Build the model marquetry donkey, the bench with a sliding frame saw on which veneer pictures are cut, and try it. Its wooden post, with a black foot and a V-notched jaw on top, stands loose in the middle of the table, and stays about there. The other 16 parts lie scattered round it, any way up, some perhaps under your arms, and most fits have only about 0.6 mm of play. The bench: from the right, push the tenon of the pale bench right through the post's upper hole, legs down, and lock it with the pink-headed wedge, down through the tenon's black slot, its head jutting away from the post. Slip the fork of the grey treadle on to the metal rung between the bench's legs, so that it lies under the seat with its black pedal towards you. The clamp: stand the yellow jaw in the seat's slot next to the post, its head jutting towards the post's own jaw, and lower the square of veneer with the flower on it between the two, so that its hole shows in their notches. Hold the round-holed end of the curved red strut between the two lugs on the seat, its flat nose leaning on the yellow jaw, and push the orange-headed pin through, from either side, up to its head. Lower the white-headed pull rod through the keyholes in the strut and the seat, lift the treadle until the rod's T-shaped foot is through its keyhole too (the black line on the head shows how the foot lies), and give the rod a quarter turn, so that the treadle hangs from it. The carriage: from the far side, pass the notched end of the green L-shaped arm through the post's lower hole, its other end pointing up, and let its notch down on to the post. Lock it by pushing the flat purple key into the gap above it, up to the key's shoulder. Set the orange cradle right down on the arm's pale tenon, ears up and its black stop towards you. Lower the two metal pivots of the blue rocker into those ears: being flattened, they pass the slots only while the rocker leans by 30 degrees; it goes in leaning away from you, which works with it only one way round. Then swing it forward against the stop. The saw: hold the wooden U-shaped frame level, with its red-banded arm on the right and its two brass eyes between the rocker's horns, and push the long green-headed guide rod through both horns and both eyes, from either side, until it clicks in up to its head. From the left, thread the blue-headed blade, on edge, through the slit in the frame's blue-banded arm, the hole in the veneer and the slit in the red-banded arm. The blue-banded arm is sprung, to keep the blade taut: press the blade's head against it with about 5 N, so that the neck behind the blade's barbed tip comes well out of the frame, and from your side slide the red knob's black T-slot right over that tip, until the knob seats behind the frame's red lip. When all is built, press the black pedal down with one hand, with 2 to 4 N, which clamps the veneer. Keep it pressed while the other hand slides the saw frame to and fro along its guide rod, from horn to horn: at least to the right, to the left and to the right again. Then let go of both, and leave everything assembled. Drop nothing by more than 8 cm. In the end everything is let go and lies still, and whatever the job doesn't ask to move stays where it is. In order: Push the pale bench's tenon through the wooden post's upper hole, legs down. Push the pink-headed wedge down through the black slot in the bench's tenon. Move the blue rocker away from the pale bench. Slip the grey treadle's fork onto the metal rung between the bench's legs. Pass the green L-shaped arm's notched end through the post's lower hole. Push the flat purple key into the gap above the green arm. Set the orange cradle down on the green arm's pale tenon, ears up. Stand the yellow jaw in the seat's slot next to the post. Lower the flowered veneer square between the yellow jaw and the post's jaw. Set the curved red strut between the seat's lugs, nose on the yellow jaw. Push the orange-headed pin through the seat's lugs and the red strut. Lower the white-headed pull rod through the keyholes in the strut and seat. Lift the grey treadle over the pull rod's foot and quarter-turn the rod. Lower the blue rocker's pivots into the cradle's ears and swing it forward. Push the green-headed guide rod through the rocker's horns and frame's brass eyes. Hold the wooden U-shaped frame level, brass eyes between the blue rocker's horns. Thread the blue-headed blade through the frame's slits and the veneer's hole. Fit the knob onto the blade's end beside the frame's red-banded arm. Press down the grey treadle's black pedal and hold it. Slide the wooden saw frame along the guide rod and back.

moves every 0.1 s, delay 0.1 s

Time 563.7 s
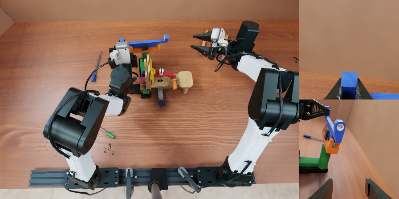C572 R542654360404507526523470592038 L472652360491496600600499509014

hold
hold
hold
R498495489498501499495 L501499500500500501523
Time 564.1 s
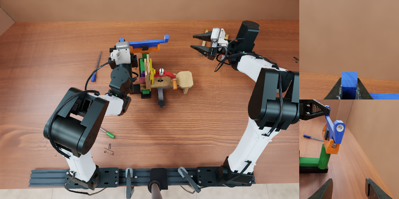C572 R542654360404507526523470592038 L472652360491496600600500509014

R496491479497502498495 L501499500500500501523
R495486467498504497500 L501499500500500500516
R496479463501505495500
R495481461500506495500
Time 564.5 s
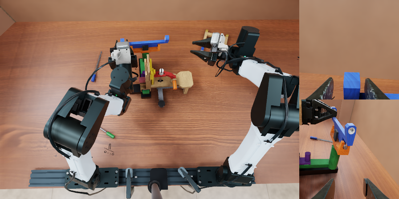C572 R541653351404510527524477594033 L472652360490496599599502510035

R494489462500506494500 L502497494
R492496461498505493500 L503495488
R491501460497505493500 L502494482
R493500475501504494500 L501489486
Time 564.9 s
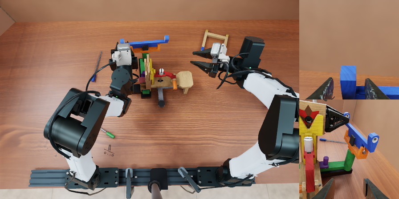C572 R538650336406516530527480594033 L473653357491498600600503509035

R492503475500504494500 L497486483502500498500
R489509471496504493500 L493485478502500498500
R486512463495503493500 L491484473502500498500
R491506476498503494500 L494486481503500498500
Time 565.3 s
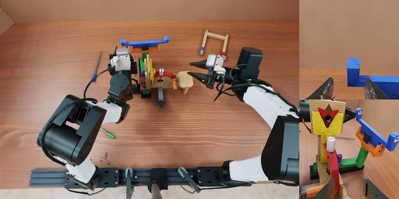C572 R534651326407521531528482594033 L471651351491498600600503509035

R489510477497503493500 L487489482502501498500
R485515474495503492500 L478491480501502499500
R480519467493503491500 L470488476501503498500
R488513479495503493500 L478488484502503498500
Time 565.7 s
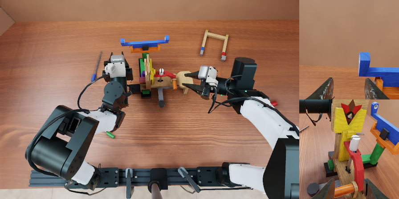C572 R529654316409528530526484595033 L465650344490499600599504510035

R488515481494505492500 L480491485502505498500
R484519479493505491500 L479495483500506499500
R478522472491505490500 L471494478500506499500
R487516483493505492500 L483492485502506498500
